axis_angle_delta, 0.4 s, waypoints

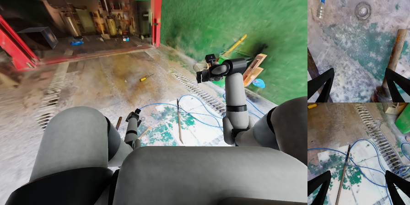R 596 -268 585, 76 -10 -64, 3 -98 18, 89. L 523 239 149, 33 -1 -94, -41 -90 -13, 84. Base. Camera 64 62 905, 69 0 -73, 0 -100 0

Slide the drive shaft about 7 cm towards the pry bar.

right position: 0.0 0.0 0.0
left position: -7.5 -0.9 -2.2; rotation: 0.29 0.32 -0.90 6.5; gripper: 8.4
base: 0.0 0.0 0.0
